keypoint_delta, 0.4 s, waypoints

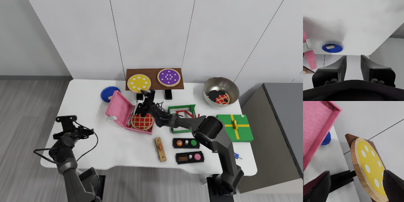R -58 815 557, -54 25 80, 36 -79 49, 66. L -341 773 347, -14 74 66, -99 -5 -16, 25. Camera 982, 0 84 55, 100 0 0

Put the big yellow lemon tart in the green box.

R509500529518519502459486479 L500500500495500499504500501
